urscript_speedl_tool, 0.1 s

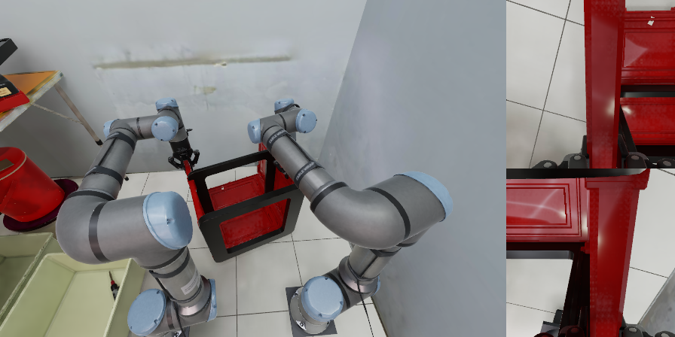R 151 681 598, 13 94 -32, 93 0 38, 26. L -303 681 631, 7 98 -17, 93 0 37, 25. Camera 1062, -1 73 68, 100 1 0

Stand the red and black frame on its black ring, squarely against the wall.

speedl(in_tool([0.026, 0.037, -0.011, -0.05, -0.01, -0.16]), a=5) # right
rq_move(255) # right
speedl(in_tool([-0.041, 0.001, 0.007, -0.05, 0.03, -0.16]), a=5) # left
rq_move(255) # left
